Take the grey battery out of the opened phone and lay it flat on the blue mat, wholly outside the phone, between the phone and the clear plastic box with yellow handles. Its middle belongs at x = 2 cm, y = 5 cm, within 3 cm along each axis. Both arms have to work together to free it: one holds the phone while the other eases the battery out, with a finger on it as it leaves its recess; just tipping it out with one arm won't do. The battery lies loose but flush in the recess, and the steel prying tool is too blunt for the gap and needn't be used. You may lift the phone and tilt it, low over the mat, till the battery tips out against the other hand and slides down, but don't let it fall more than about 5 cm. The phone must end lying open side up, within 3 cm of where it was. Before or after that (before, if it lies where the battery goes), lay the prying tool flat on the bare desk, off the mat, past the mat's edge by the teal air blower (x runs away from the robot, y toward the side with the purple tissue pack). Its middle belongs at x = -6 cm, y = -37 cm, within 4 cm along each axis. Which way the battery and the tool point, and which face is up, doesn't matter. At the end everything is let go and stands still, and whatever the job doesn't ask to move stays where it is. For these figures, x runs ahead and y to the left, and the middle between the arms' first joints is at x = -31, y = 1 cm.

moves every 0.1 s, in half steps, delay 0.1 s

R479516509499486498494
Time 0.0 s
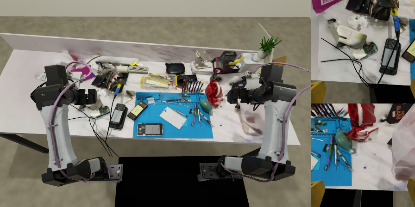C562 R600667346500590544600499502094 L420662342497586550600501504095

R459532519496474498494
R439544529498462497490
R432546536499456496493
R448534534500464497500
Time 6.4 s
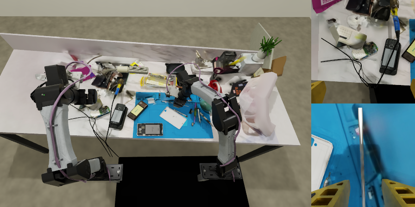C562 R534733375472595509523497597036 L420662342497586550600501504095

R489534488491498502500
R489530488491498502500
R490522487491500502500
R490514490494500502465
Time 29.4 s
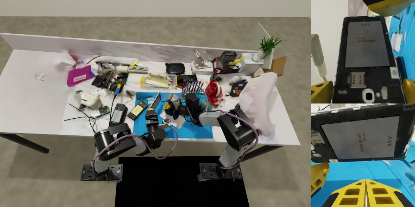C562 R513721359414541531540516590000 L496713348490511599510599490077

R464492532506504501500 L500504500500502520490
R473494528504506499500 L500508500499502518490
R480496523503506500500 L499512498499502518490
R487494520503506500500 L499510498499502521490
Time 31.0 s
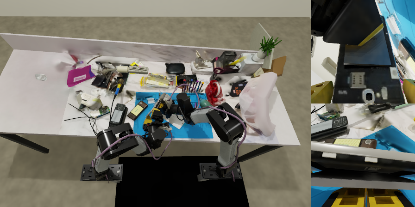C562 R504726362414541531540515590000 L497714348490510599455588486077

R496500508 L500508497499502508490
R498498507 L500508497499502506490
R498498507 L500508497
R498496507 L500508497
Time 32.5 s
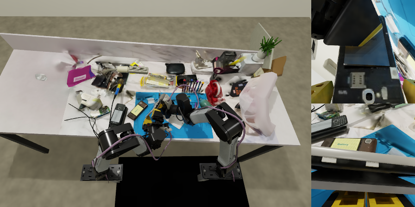C562 R504726362414541531540515590000 L497715348489510599451586487077

R499496506
R501496504
R504496502
R507498500
R509498498
R510498497
R512494499
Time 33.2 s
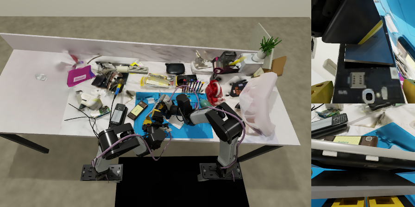C562 R504727361414541531540516590000 L496715348490510599451586486077

R513492500
R513490500506502501500
R514490499507502502500
R514488499507502502500
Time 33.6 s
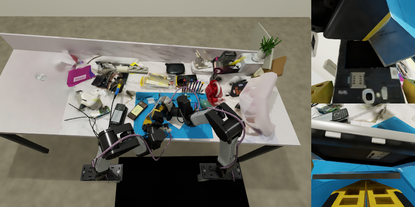C562 R505729360415542531541516590000 L497715348490510599451586487077

R518490497507502502500
R519490498507502502500
R518488497508500504500
R519490495508500504500
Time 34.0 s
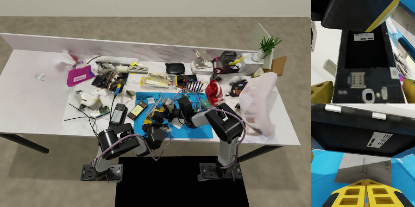C562 R508731358415543531541517589000 L497715348490510599451586487077

R519488495510500503500
R519486495508500501500
R516484495508498501500
R512480499510498503500
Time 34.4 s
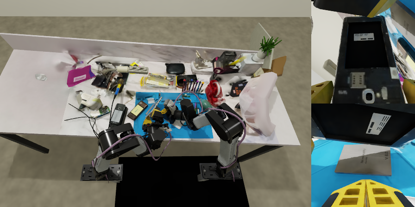C562 R510733356415543531542517589000 L497715348490510599451586487077

R512476499510498503500
R513474498511498504500
R516474498510500503500
R513474500510500503500
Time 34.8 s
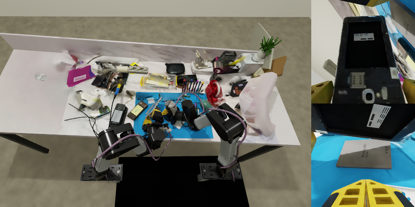C562 R512733355415543531541518589000 L497715348490510599451586487077

R505474504510500503500
R504474505510498503500
R502478503510498503500
R502478503510498503500
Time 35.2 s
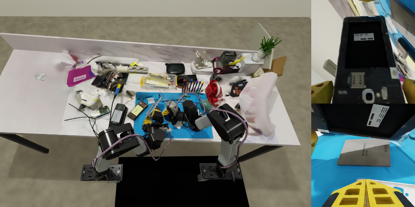C562 R513733355415542531541518589000 L497715348490510599451586487077

R504478505508500501500
R504480505508500501500
R504480505508500501500
R504480505508500501500
R504480505508500501500
R504480505508500501500
R504480505508500501500
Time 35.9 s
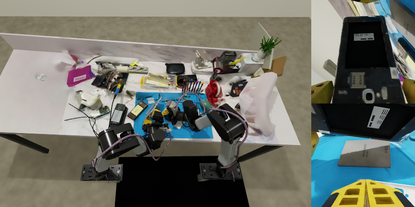C562 R513733355415542531541517590000 L497715348490510599451586487077

R504482505507500500500
R502488503
R503496500
R502504499
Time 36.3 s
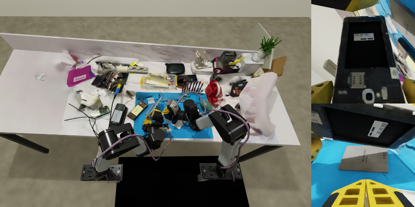C562 R513730355414540533541514590000 L497715348490510599451586487077

R502504499
R502504499
R503504500
R502504499
R503504500
R503504500
R502504499
R502504499
R512486496 L500488500496502495490
R521468491 L499478498496502491490
R535450486 L495466494482508483490
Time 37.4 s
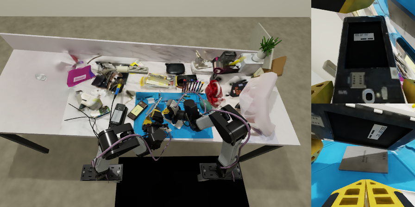C562 R513728355414539533541513590000 L496715348490511599450585486077

R541444481 L497460490473512475490
R551454471490500487524 L496466485464514472490
R561466464486502478524 L495484484459516476490
R551488464483502475517 L496502488462512483490
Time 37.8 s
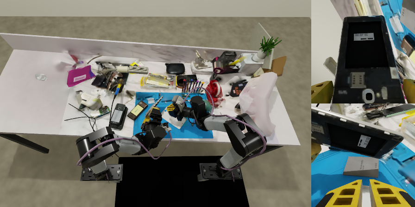C562 R520714355415537537543509590015 L496707346497521598460589480077

R557500462480504470529 L496508488464512485490
R564506462478506464529 L499502486463512481490
R565498470482508466515 L500492487469512479490
R569482472486508465529 L503482488469510473490
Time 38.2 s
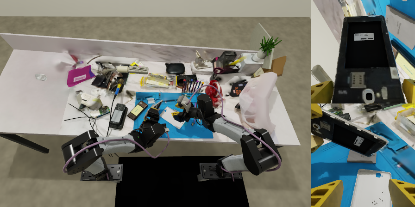C562 R529709350420547537545507589052 L494708344504538592464587466077

R571482468485508464528 L506484485468512471490
R566490468483508465515 L508486487471510472490
R560492467483508468515 L507486482469512469490
R557498469481508469515 L508484481465514464490
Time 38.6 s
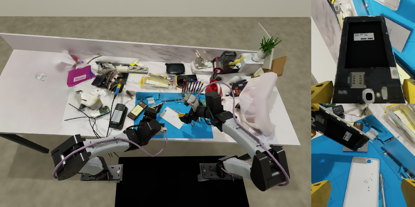C562 R538701348428557540549501587083 L493708341513551585471584454077

R542506476485506476508 L509480478461516462490
R527510482487504482500 L513476475460518457490
R515514486489502488500 L517478472460520457490
R510510493491502492500 L517480470459522456490
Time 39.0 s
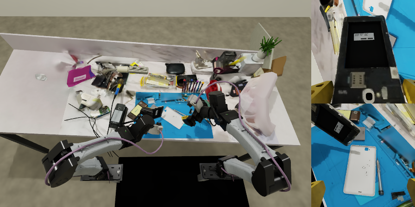C562 R543701345435565539551500586094 L491707339525562574481578441077

R508504497495502494500 L515478471462522456490
R506502498496502495500 L518474471463522455490
R504500499496502495500 L518474471465522454490
R504500499495502496500 L517478470465524454490
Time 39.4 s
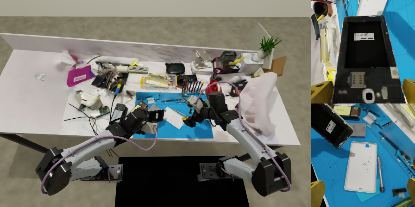C562 R543702344435566538551500586094 L490707336540569560490568428077

R504500499 L514486469465524457490
R504500499 L511492469465524457490
R504498499 L509502466463526458490
R504500499 L507508462463526458490
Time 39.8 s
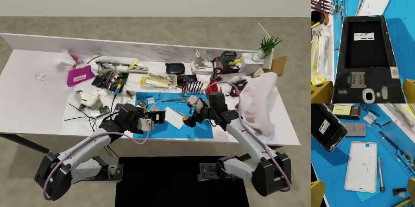C562 R544702344436566538551501586094 L488707335556569546498557418077

L508508461465526457490
L509510463466528458490
L507510470469526459490
L507506477471526459490
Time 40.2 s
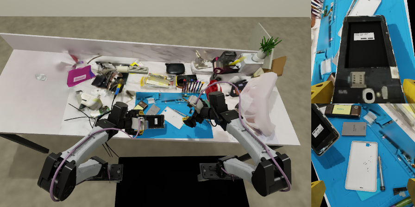C562 R544702344436567538551501586094 L485712333568567530502540408077

L505508484475522461490
L504510489481520465490
L506512488485520466490
L509510486489518468490
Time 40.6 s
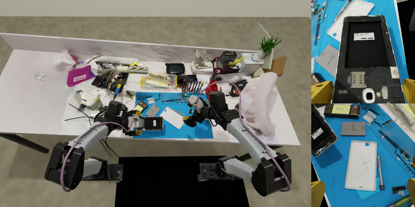C562 R544701344436567538552501585094 L483717333577562518503525403077

L514500485495518474490
L514496485496514478490
L512494489497512482490
L508498487494510485490
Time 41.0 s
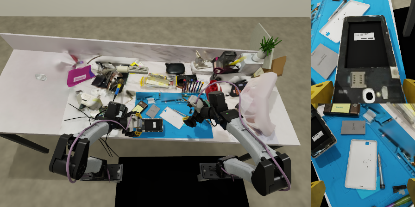C562 R544702344437568537552502585094 L483721332581558513502520402077

L505502486492508486490
L505502486492508486490
L504502485492508486490
L506500485492508486490
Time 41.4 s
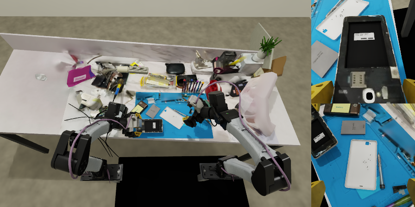C562 R544702344437568537552501585094 L482724332581558511502516401077

L506494485495508486490
L509490486496508485490
L509486486499508486490
L509486488498508487490
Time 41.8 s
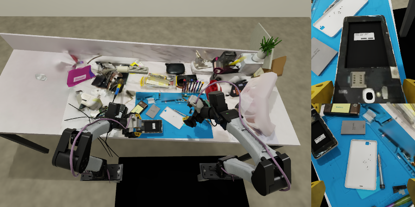C562 R544702344437568537552501585094 L482725332581558511502515401077

L509486488496508485490
L509484488498508487490
L509484488498508487490
L509482488498508487490
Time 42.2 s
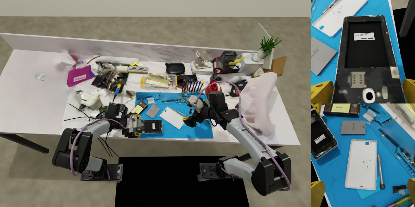C562 R544702344437568537552501585094 L482725332581558510502515401077

L509484488498508487490
L509484488498508487490
L509484488498508487490
L509482488498508487490
L509482488498508487490
L509484488498508487490
L507486490499506488490
L507486490497506490490
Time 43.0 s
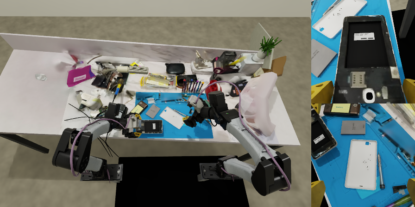C562 R544702344437568537552501585094 L482725331582557510502515401077

L507488490497506490490
L507488490497506490490
L509502488491506492490
L508516487484506492490
L509526486480506493490
L510526487480506493490
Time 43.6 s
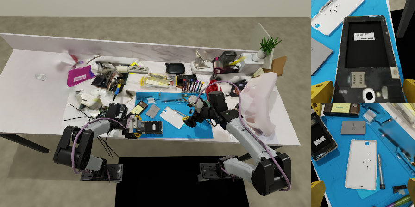C562 R544702344437568537552501585094 L482728331581558507501510400077

L512516493484506492490
L513506498488506491490
L513504500491506492490
L509508498491504494490
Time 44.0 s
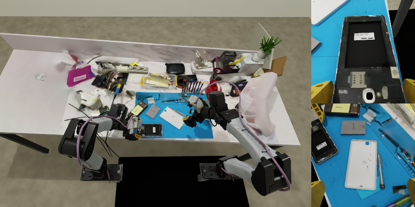C562 R544702344437568537552501585094 L482733330581558501501501400077

L508506497492504496490
L505504496495504496490
L502502496494502499519
L501502494494502499519
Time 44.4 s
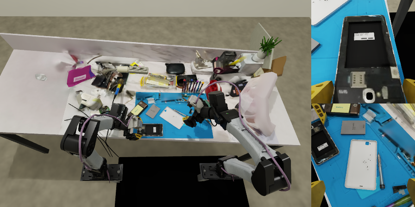C562 R544702344437568537552501585094 L483734330582557500500500400077

L502502493494502499517
L502502493494502499500
L502500493
L502500493
L496480495503500498500
L492460496512498496500
L481436495521496494500
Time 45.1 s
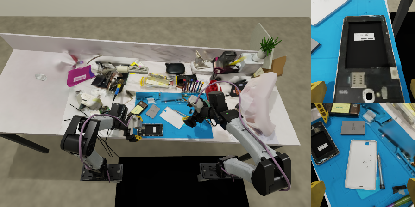C562 R544702344437568538552501585094 L483733330583556500500501400094

L471424492521494494500
L457416490516494495500
L450414483512496496500
L454424479506498495500
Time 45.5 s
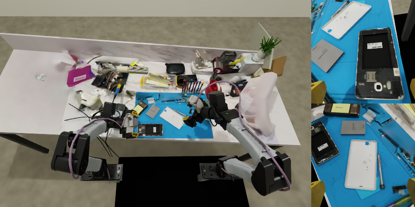C562 R544702344437568538552501585094 L477720332583554514506517402094

L469430479505502494500
L488456474498506494500
L499476476495506494500
L504486479494506492500
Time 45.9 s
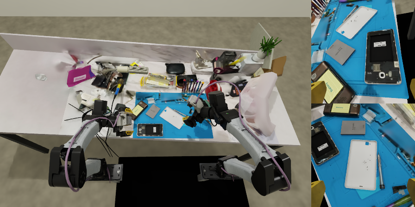C562 R544702344437568538552501585094 L472712332582553519508522403094

L505486486497504492500
L504484489497504492500
L504484489497504492500
L504484489497504492500
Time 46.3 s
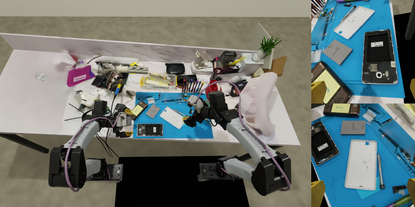C562 R544702344437568538552501585094 L472712331583553518508521403094

L506484491500504493500
L504484492500504493500
L505484494500504493500
L505482494500504493500
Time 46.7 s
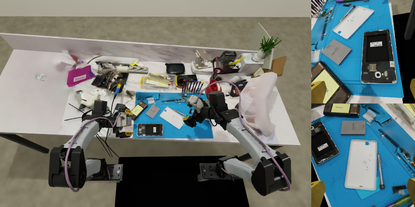C562 R544702344437568538552501585094 L471712331583554518507521402094

L504484492498504491500
L504484492498504491500
L505484494497504492500
L507484492498504494500
L505484494498502494500
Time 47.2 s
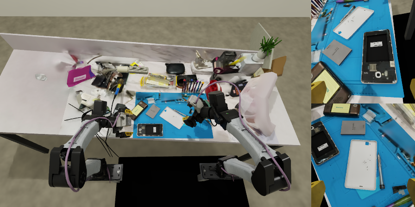C562 R544702344437568538552501585094 L471712331583553518507521403094

L505484494498502494500
L505484494498504494500
L505484494498504494500
L505484494498504494500
L505484494498502494500
L505484494498502494500
